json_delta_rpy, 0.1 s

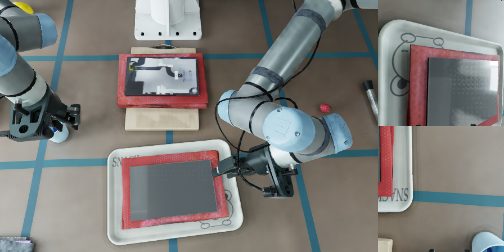R 535 -279 127, 0 9 -100, 2 -100 -9, 40. L 675 136 88, 5 -64 -77, 5 -77 64, 61. Camera 850 2 799, -41 7 -91, 6 100 5

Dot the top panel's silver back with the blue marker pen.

{"right": {"position": {"x": -15.2, "y": -11.3, "z": 9.7}, "rotation": {"roll": -0.8, "pitch": 0.0, "yaw": -0.2}}, "left": {"grip": 0.68}}
